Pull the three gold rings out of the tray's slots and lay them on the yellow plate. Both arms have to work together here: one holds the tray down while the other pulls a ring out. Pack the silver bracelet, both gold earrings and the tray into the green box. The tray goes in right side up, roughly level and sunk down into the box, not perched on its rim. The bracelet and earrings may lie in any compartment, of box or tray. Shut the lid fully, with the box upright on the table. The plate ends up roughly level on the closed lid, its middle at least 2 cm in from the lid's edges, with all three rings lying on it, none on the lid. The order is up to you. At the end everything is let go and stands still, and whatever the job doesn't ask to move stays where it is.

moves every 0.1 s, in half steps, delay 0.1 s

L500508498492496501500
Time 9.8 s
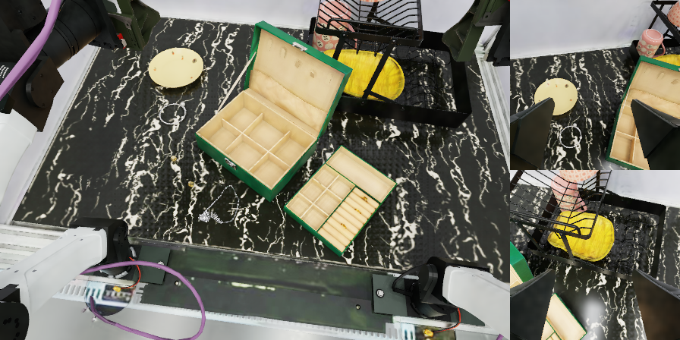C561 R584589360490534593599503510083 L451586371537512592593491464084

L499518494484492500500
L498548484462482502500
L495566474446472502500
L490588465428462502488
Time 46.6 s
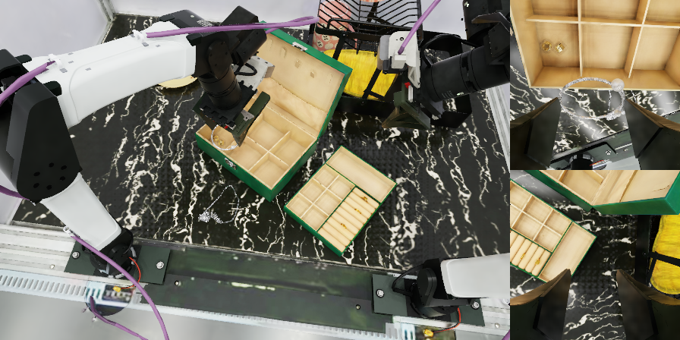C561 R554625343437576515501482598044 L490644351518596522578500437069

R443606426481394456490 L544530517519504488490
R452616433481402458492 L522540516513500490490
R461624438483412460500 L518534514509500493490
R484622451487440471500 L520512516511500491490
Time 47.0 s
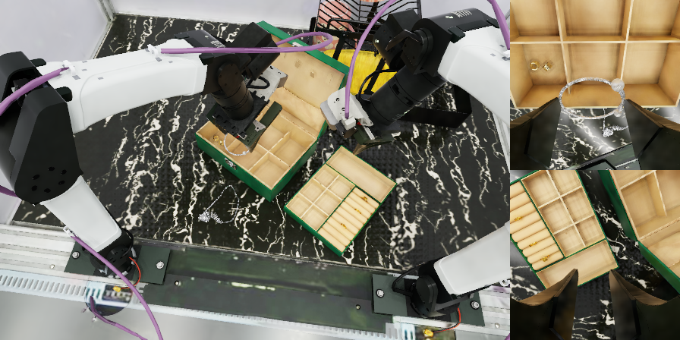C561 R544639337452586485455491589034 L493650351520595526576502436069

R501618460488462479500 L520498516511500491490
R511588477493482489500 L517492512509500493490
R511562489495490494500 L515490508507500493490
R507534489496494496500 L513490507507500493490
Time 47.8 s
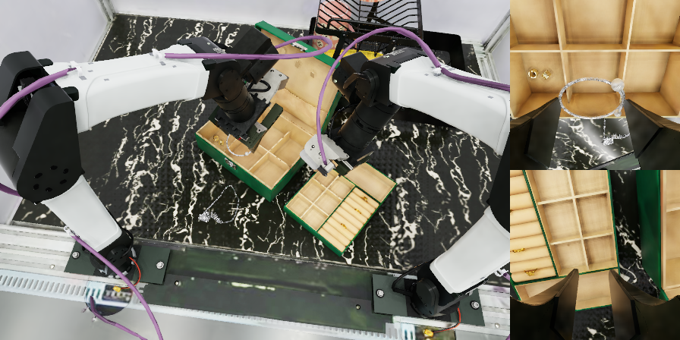C561 R542657335464590476437495578033 L494651352521594528577502436069

R511512469485498496500 L511492505506500495490
R511512469485498496500 L511490505506500495490
R511512469485498496500 L511490505506500495490
R513512468485498496500 L511490505506500495490
R513512468485498496500 L511492505506500495490
R511510471485498496500 L511490505506500495490
R509508473487498495500 L511492505506500495490
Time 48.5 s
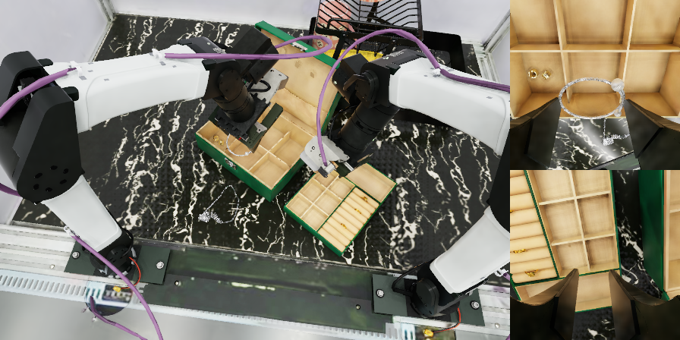C561 R542657334464590476437496577033 L494651352521594528577502436069

R509508473487498495500 L511492505506502495490
R509506475487498495500 L511492505506502495490
R509508475487498495500 L508492503506500495490
R511508475487498495500 L508492503506500495490
R509506475487498495500 L508492503506502495490
R511506475487498495500 L508492503504500496490
R509506475487498495500 L506492503504502496490
R509506475487500495500 L508492501
R509506475487500495500 L508492501504502496490
R511506475487500495500 L508492501504502496490
R511506475487500495500 L508492501504502496490
R509506475487500495500 L508492501504502496490
R509506475487498495500 L508492501504502496490
R508520479487500495500 L504506496
R504534483487500495500 L499520490504498496490
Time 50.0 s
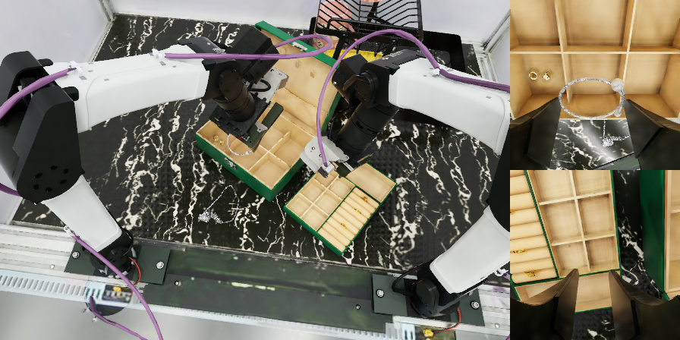C561 R542658334465590476437496577033 L494651353521593528577502436069

R504550483487500495500 L499536490
R504558483490500497500 L504536496505498493490
R504550485492500497500 L506526501507500493490
R503542488494500499500 L506522501506500495490
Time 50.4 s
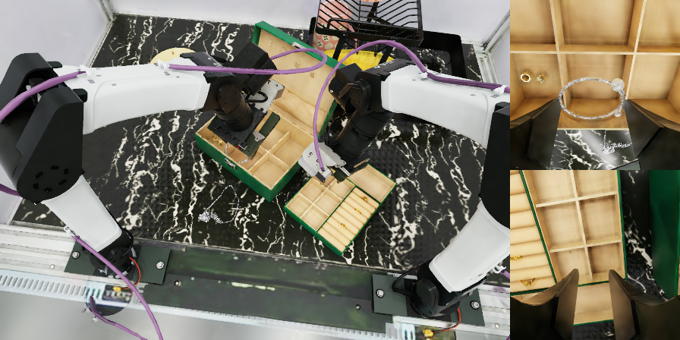C561 R543665333466590473437499577033 L492659351521594528578502437069

R503532490 L506518501506500495490
R505530487494500499500 L506516501
R504522485492500499500 L506512501
R504516485492500499500 L506506501
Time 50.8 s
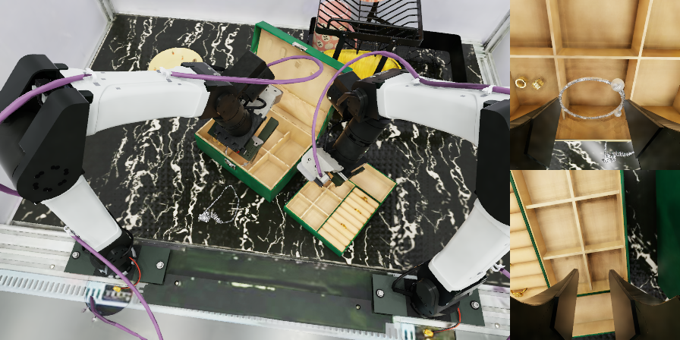C561 R542668334465590474437498577033 L492662351522593530578502437069

R504510483492500497500 L506502501
R504508481492500497500 L506500501
R504508481492500497500 L506498501
R506508483492500497500 L506498501
R506508483492500497500 L506498501
R508508483492500497500 L506498501
R508508483492500497500 L506498501
R506508483492500497500 L506498499
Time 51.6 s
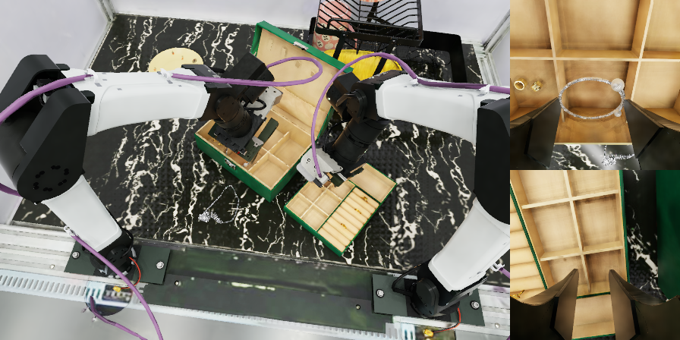C561 R542669334465590474437498577033 L493662352522593530578502438069

R506508483492500497500
R506508483492500497500
R506508483492500497500
R506508483492500497500
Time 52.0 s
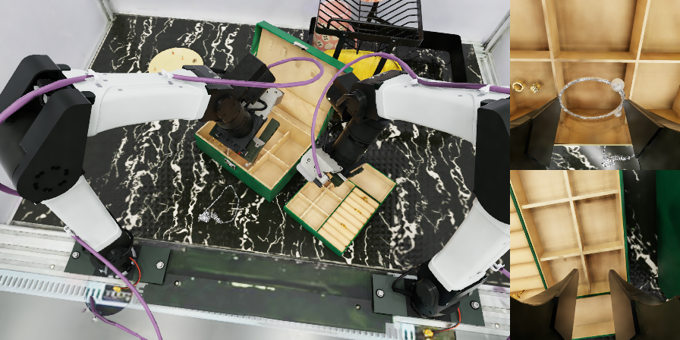C561 R542669334465590474437498577033 L493662351522593531578502438069

R506508483492500497500
R506508483492500497500
R506508483492500497500
R506508483492500497500
R506506485492500499500
R505502487
R503498490
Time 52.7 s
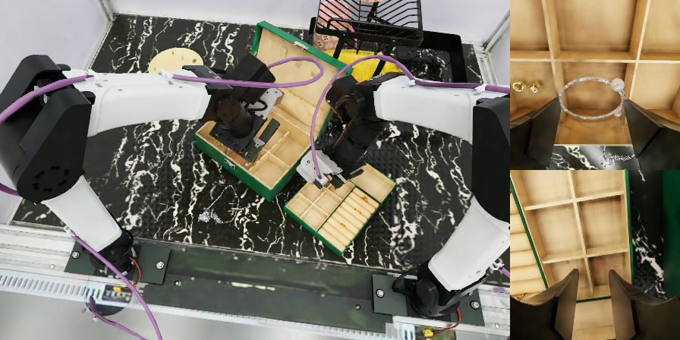C561 R543670333466590472437500577033 L493662351522593531578502438069

R501496490
R501496490
R501496490
R501496490
R501496490496500500467 L500500500500500500514
R501496490496500500467 L500500500500500500508
R501496492498500500480 L500500500500500500507
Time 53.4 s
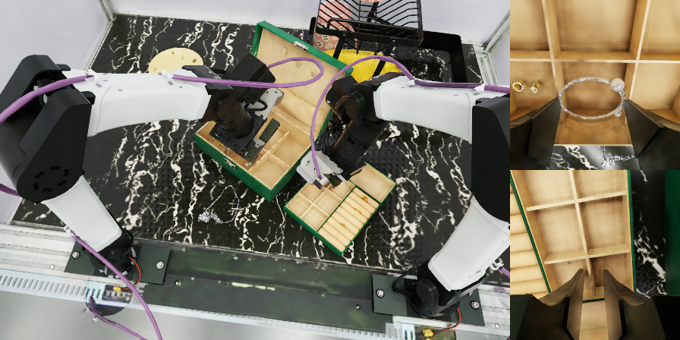C561 R543670333466590471436501577002 L493662352522592531578502438078

R499498494
R500496496
R502496496
R502496496
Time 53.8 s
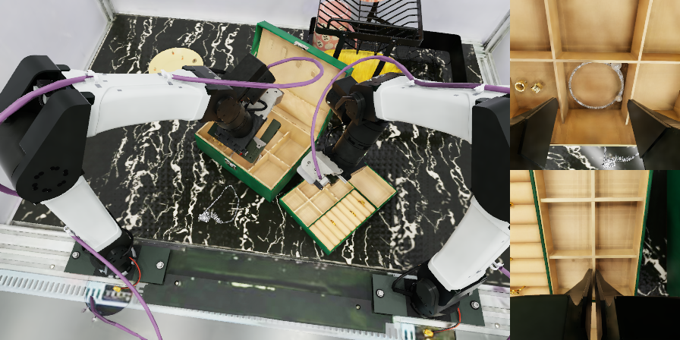C561 R543670333466590471436501577002 L493662352522592531578502438076

R502496496
R500496496
R500496496
R500496496
R502496496
R502496496
R502496496
R500496496
R500496496
R500496496
R502496496
R502496496
R502496496
R500496496
R500496496
R500496496
R502496496
R502496496
R502496496
R500496496
R500496496
R500496496
R502496496
R502496496
R500496496
R503480494 L500482500
R507462491 L500466500
R514428484498504500498 L498434500
R516394482500506502498 L501404508504500496500
R507366491507518505498 L478392521506498481500
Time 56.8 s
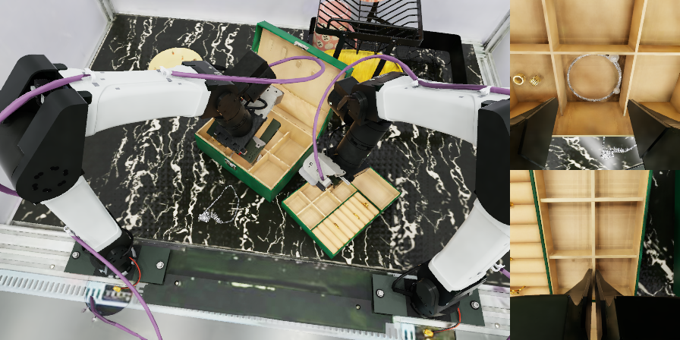C561 R544667330467589469436503577002 L493659350521594528578501437076

R498350498511530507498 L455392525505496469500
R473362507509552505498 L402408539503492451500
R451380514504568504498 L371424551503490437500
R427406534504586500498 L360452546500496432500
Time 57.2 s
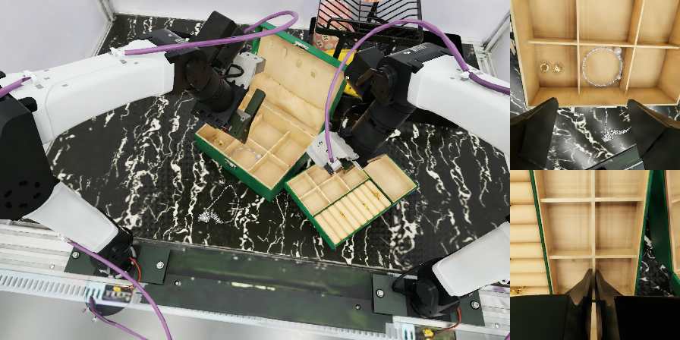C561 R544648330462590480448497585002 L484645355534589530581488443076

R409424551504596498498 L374464544502502429500
R400438576507606493498 L414470538507512437500
R397448600511612491498 L437474529510516443500
R396468614511614491498 L467482514509520457500
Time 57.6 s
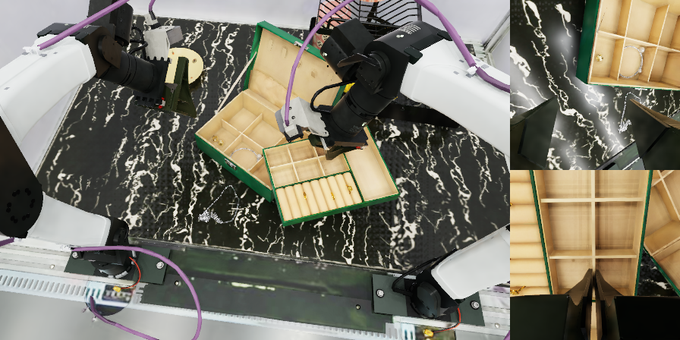C561 R530637334463593496489499599002 L458639365558574534579459455076

R401478618513612490498 L485486506509518469500
R413482617517604492498 L502484502512516479500
R420482614520598496498 L504482504513512487500
R435492602522586498498 L505484506511508493500
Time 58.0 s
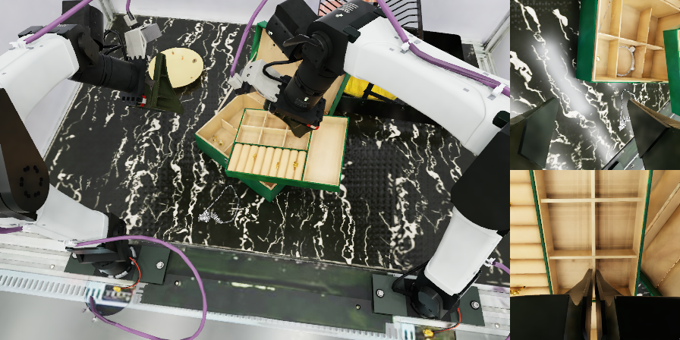C561 R517637348474596513534496594002 L456639365569566531571449451076

R448500590520576500498 L503488506509506495500
R464512571518556500498 L501490506508504497500
R470520556516540502498 L499490506508504497500
R477514543517526504498 L499492506508504499500
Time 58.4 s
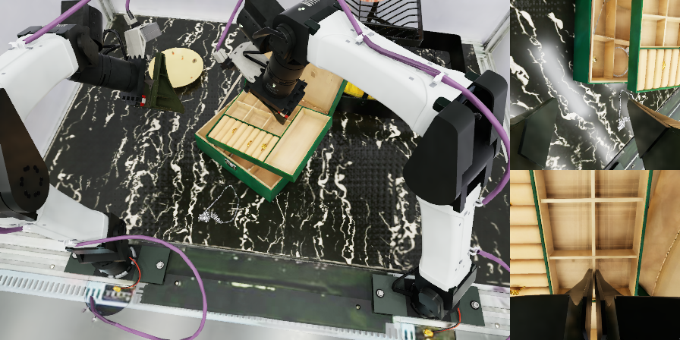C561 R512641356483596521557492582002 L456638364570565530570449450076

R474504539519516508498 L499492506508504499500
R474500535519510508498 L499492506508504499500
R474496533517506508498 L499492506508504499500
R474488533517506508498 L499490506508504499500
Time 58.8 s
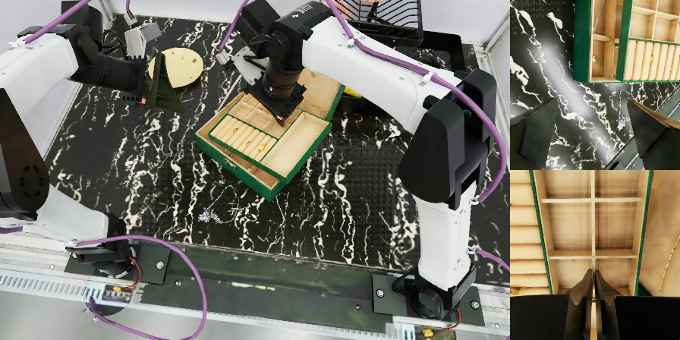C561 R513644357486596523562491578002 L456638364570565530569449449076

R474486533517504510498 L499490508508502497500
R474486533517504510498 L499490508508502497500
R474486533517504508498 L499490508508502497500
R475486531517504508498 L499490508508502499500
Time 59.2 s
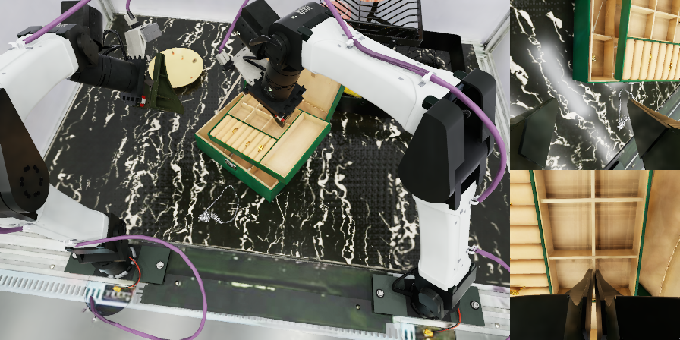C561 R512644357486596523562491578002 L456638364570565530569449449076

R475486531517504508498 L499492508508502499500
R475486531517504508498 L499492508508502499500
R475486531517504508498 L499490508508502499500
R475486531517504508498 L499492508508502499500
R475486531517504508498 L497490508508502499500
R477486529515502508498 L497490508508502499500
R481488524513502507498 L499492508508502499500
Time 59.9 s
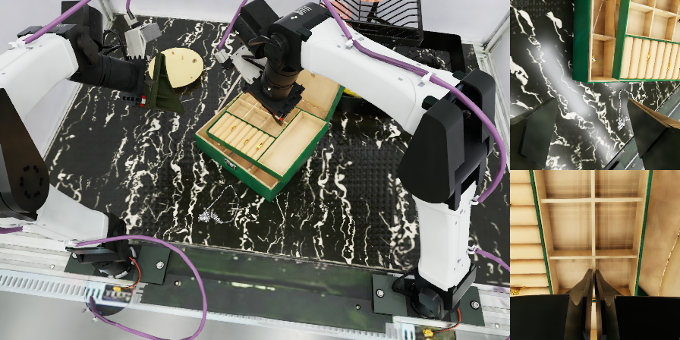C561 R511644358485595526563489577002 L456638364570565530569449449076

R488490517509502505498 L499492508508502499500
R491492513506502503498 L499490508508502499500
R491492511 L499490508508502499500
R493492509 L499490508508502499500
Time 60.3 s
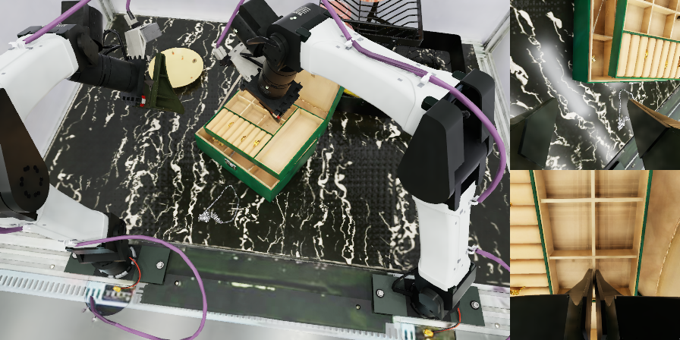C561 R510644360484594529564488576002 L456638364570565530569449449076

R493492509 L497490508508502499500
R493492509 L497490508508502499500
R493492509 L499492508508502499500
R493492509 L499492508508502499500
R493492509 L499492508508502499500
R493492509 L499492508508502499500
R493492507 L499492508508502499500
R495494507 L499492508508502499500
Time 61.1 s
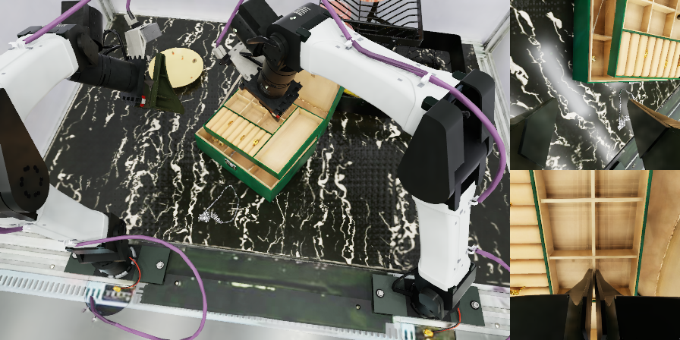C561 R510643360484594529564487576002 L457638364570565530569449449076

R494496505 L499492508506502499500
R496498504 L499492506
R496498504 L499494506
R496498504 L499494506
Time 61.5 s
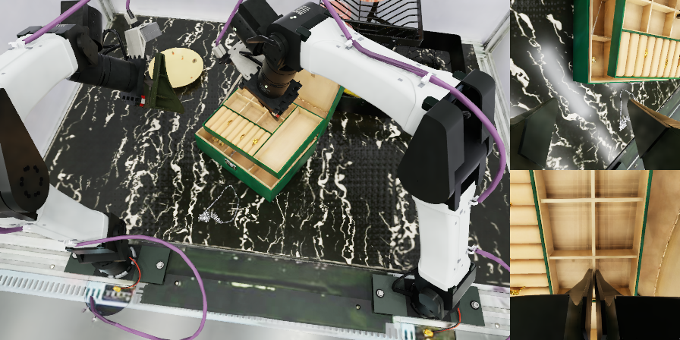C561 R510643360483594530564487576002 L457638364571564530568450447076

R496502504 L499494506
R497508506 L499494506
R497514506500498502498 L499494506
R499520506 L499494506
R500524504 L498494504
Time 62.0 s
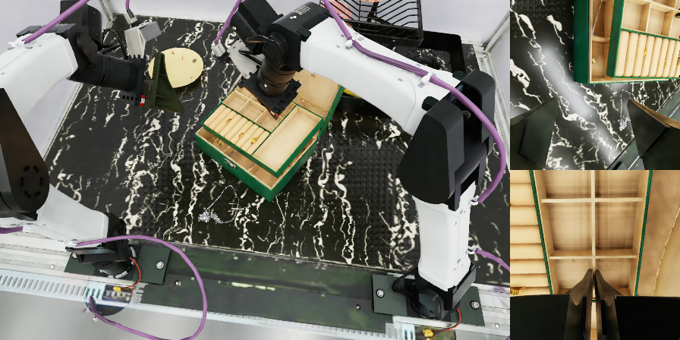C561 R509643361482593531564487576002 L456637365571564531568450447076

R502530502
R502530502
R502530504
R502532504
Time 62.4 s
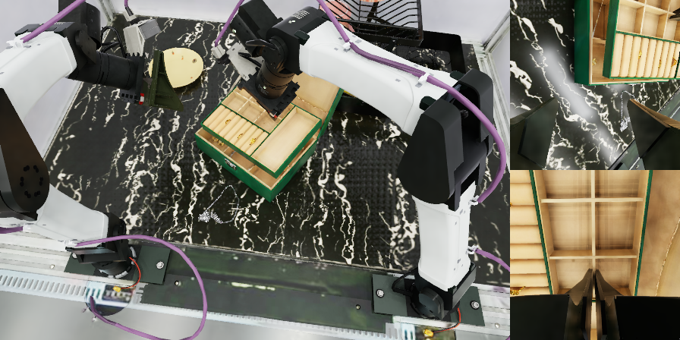C561 R508645362482593532564487575002 L456637365571564531568450446076

R500534504
R502534502
R498532500
R494530499
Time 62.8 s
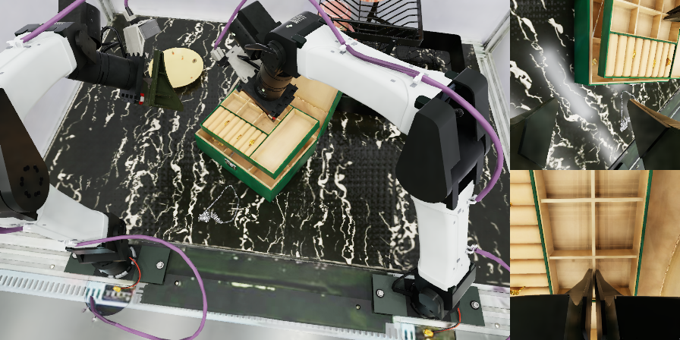C561 R508647362482593532564487575002 L456637365571564531568450446076

R496526498
R492522497
R487518495
R487514495
